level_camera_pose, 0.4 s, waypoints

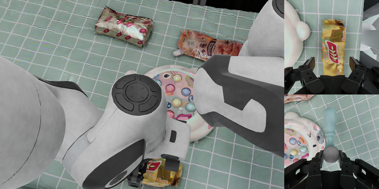R 201 695 301, -1 100 -1, 79 0 -62, 30. L 0 769 207, 2 100 -2, -21 -1 -98, 73. Camera 842, 0 90 43, 100 0 0
R550674325499600499579500438030 L500692302502600498479499402073

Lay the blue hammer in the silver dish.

R546671324481598507585520450000 L494673309511599509456513411073
